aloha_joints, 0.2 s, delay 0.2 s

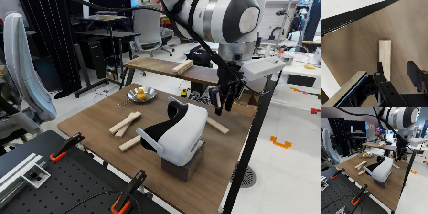R joints -23 47 9 -87 -9 131 -80, 674 -196 86, -3 -1 -100, -93 36 3, 40. Camera 196 -318 404, 65 52 -55, 60 -80 -4
[-0.401, 0.821, 0.152, -1.510, -0.155, 2.294, -1.397, 0.46]

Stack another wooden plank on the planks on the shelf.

[-0.414, 0.840, 0.167, -1.496, -0.158, 2.324, -1.426, 0.46]
